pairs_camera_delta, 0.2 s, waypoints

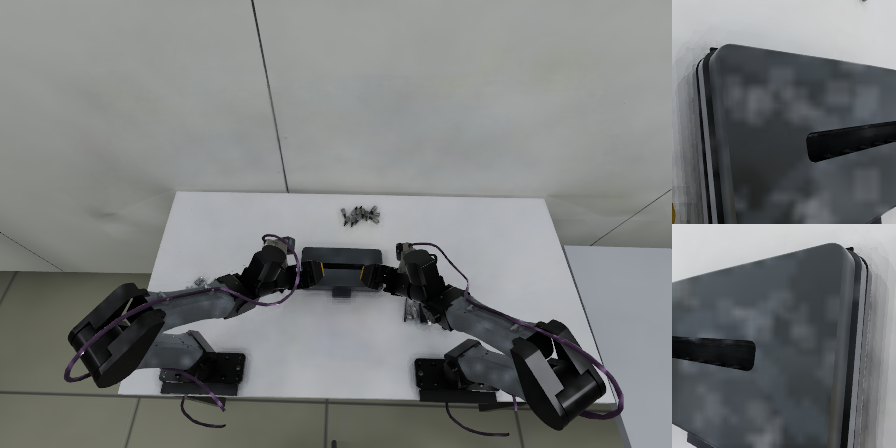R 116 136 950, -55 -13 83, 80 22 56, 93. L -84 124 948, 57 -11 82, 80 -16 -58, 93. Camera 947, 1 -51 -86

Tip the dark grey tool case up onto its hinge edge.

R: position x=-9 y=-6 z=+3 rotation rx=+2.0 ry=-0.9 rz=+0.8 | L: position x=+8 y=+2 z=+7 rotation rx=+0.6 ry=+0.5 rz=-0.2
